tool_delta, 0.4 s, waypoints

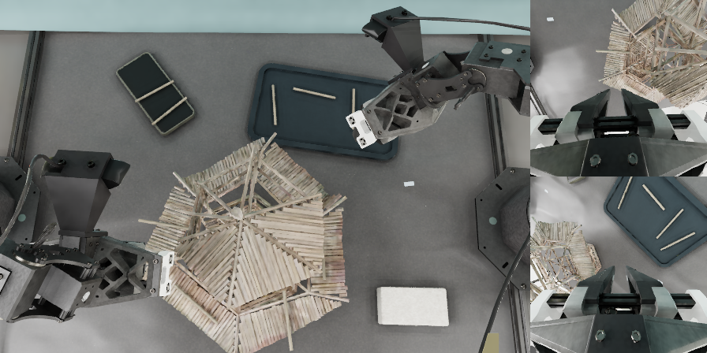R 147 648 260, -44 90 0, 78 38 50, 17. L -161 585 61, 17 97 19, 98 -15 -11, 18. Camera 803, 0 96 28, 100 0 0

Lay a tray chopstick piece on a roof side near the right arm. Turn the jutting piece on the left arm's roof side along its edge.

R573542557477478447501 L532487524516492407501
